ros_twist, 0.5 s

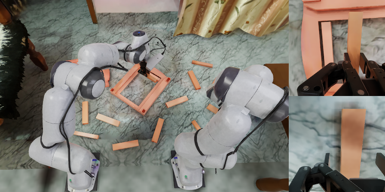R 300 -556 26, 0 0 -100, -79 61 0, 81. L 566 -86 91, -9 -16 -98, -76 65 -3, 22. Camera -129 -30 1114, 46 -3 -89, -3 -100 2

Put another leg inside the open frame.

right_twist: {linear: {x: 0.000, y: -0.001, z: -0.001}, angular: {x: 0.00, y: 0.00, z: 0.00}}
right_gripper: {position: 0.080}
left_twist: {linear: {x: 0.008, y: -0.013, z: -0.043}, angular: {x: 0.02, y: 0.00, z: 0.04}}
left_gripper: {position: 0.000}
